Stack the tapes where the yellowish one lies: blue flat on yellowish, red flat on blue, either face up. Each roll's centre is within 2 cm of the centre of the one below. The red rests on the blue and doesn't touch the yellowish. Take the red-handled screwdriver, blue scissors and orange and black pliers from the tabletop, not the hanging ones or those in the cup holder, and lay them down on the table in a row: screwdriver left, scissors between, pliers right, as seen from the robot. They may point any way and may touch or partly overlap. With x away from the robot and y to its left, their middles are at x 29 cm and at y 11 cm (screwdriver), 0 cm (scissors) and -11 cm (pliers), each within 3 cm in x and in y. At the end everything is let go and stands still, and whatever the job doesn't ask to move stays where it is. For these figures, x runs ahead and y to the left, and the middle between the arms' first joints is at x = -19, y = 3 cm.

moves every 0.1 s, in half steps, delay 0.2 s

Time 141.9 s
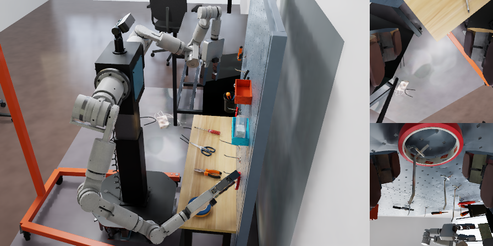C534 R554791558581474553492585552101e395777512 L539770764492600500425494434102e515728793

hold
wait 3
R473508481e482498500
R423524449e456492501
R412530442e452490500
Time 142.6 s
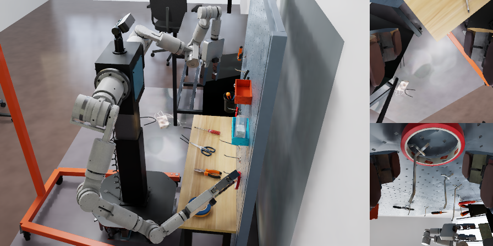C534 R551791557580474554493585553101e393777512 L539770764492600500425494434102e515728793

R458518471e476494499
R491508493
hold
hold
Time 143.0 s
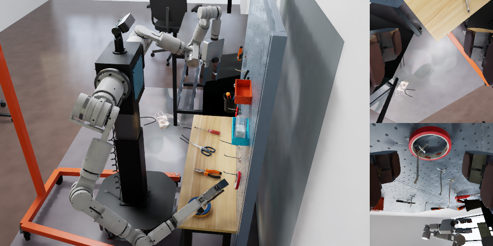C534 R540796549581475553492585552101e387776513 L539770764492600500425494434102e515728793

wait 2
R501494506508502501500e497506508
R500482520530504500500e492522533
R502470532559508503500e490542568
R504464536583512504500e482554599
R502468532601514504500e482558627
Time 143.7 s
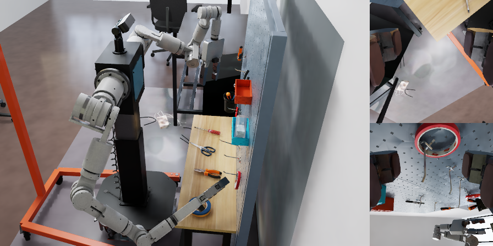C534 R541791552582464544493571570101e386780521 L539770764492600500425494434102e515728793

R503482524613514504500e484554647
R502502520617514504500e487542655
R500522520615514504500e493528656
R501540524609514503500e498514649
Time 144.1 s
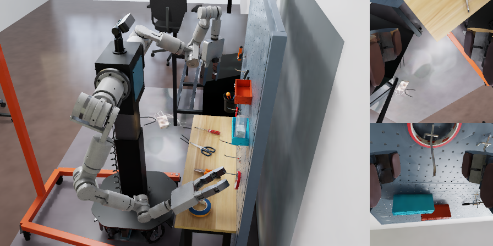C534 R542788557587451490503486599101e383791551 L539770764492600500425494434102e515728793

R500542532593512501500e506504630
R502536534570510499500e506498600
R501524522542506499500e505496560
R501508510516502500500e501498524
